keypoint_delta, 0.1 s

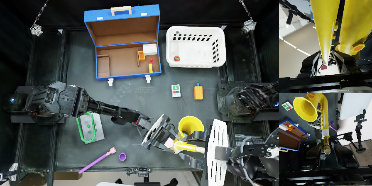R 113 499 -45, -49 87 2, -21 -9 -97, 31. L 117 647 -50, 73 -44 -52, 59 4 80, 39. Camera 860, -2 98 22, 100 2 0

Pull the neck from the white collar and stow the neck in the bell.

R500502502501500505499499496 L500500500493499491506500509
